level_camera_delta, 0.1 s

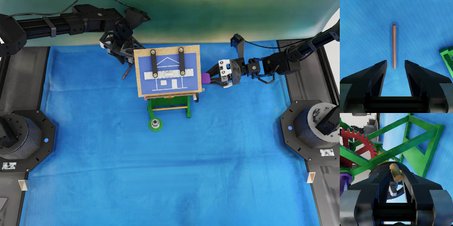R 109 683 379, -95 29 -8, 27 94 20, 14. L -149 713 468, 0 100 0, 89 0 -46, 26. Camera 771, 0 93 36, 100 0 0

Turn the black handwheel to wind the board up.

R501495499505498500498 L500500500500500500499
